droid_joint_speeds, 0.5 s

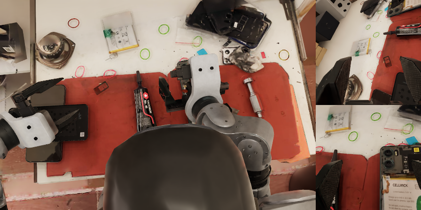R joints -13 6 2 -46 57 85 -52, 272 -50 65, 76 21 -61, 12 -97 -19, 82. L joints 6 37 28 -25 -7 -7 -72, 234 158 121, 56 -74 -38, -77 -29 -56, 59. Camera 44 20 731, 26 -3 -97, -10 -100 0

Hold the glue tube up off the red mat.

[0.02, 0.00, 0.30, 0.15, 0.07, -0.26, -0.28, 0.00, -0.05, 0.04, -0.08, -0.01, 0.07, -0.06, -0.01, 0.30]
